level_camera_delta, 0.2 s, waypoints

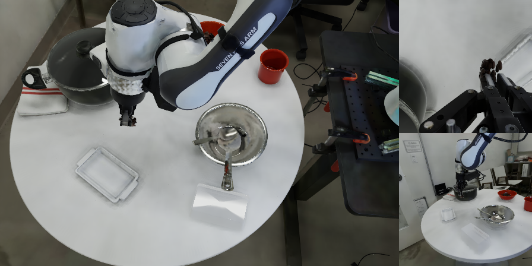R -179 656 381, -23 97 -2, 4 -1 -100, 12. Camera 814, 1 89 46, 100 -1 0

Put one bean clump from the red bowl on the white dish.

R449537437500489507488
